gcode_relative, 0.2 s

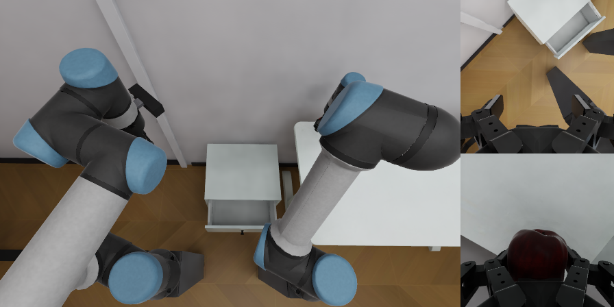R 598 -404 68, -1 0 -100, -54 84 1, 58. L 321 250 401, -2 -1 -100, -67 -74 2, 85. Camera 44 17 983, 41 0 -91, 1 -100 1

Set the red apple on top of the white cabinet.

T1 G91 G1 X0.1 Y0.1 Z-0.5 A0.0 B0.0 C0.0 S18.0
